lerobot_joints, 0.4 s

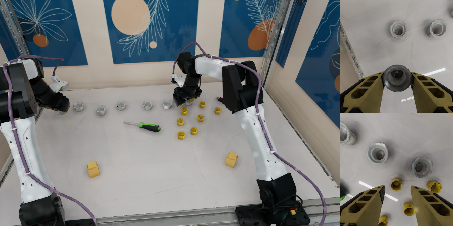R joints 20 139 122 -54 -2 -8, 515 -118 58, 29 14 -95, 47 -88 1, 49. L joints 16 123 103 -53 11 34, 474 404 89, 33 -10 -94, -33 -94 -1, 47. Camera -297 19 676, 77 -7 -64, -9 -100 0
{"right_j1.pos": 19.5, "right_j2.pos": 138.7, "right_j3.pos": 122.2, "right_j4.pos": -54.3, "right_j5.pos": -2.2, "right_j6.pos": -7.8, "right_grip.pos": 53, "left_j1.pos": 15.7, "left_j2.pos": 123.4, "left_j3.pos": 102.9, "left_j4.pos": -52.6, "left_j5.pos": 11.2, "left_j6.pos": 34.4, "left_grip.pos": 51}

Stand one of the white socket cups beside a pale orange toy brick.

{"right_j1.pos": 19.5, "right_j2.pos": 138.7, "right_j3.pos": 122.2, "right_j4.pos": -54.3, "right_j5.pos": -2.2, "right_j6.pos": -7.8, "right_grip.pos": 52, "left_j1.pos": 11.6, "left_j2.pos": 109.4, "left_j3.pos": 84.9, "left_j4.pos": -46.3, "left_j5.pos": 14.7, "left_j6.pos": 45.2, "left_grip.pos": 46}
